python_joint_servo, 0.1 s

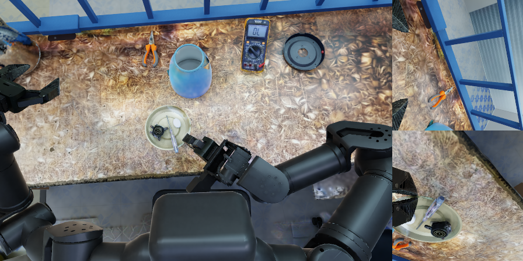R joints 105 -137 -69 -153 34 60 45, 304 42 396, 38 52 -76, 45 61 65, 4. L joints -12 44 30 -126 -2 80 -71, 483 433 547, 75 -33 -58, -41 -91 -1, 95. Camera 148 -7 1271, 21 2 -98, 0 -100 -2
right.servo_j([1.841, -2.393, -1.204, -2.663, 0.598, 1.039, 0.782])
right.gripper.move(0.004)
left.servo_j([-0.201, 0.771, 0.515, -2.194, -0.028, 1.404, -1.238])
left.gripper.move(0.095)

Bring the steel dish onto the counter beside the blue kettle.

right.servo_j([1.859, -2.455, -1.223, -2.622, 0.591, 1.067, 0.782])
right.gripper.move(0.000)
